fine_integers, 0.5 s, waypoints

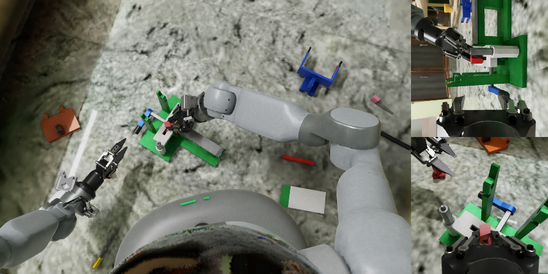R 460 52 91, 10 57 -82, 99 -15 1, 18. L 415 196 125, 68 -68 -25, -19 17 -97, 61. Camera 115 -5 1261, 24 -5 -97, -20 -98 0
45972,5172,9062,-20316,-17429,-6486,1758,41545,19583,12549,-8421,20063,-15564,6063

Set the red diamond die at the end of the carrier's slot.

44217,6903,9049,-20005,-17378,-6377,0,41570,19598,12553,-8423,20065,-15568,6148
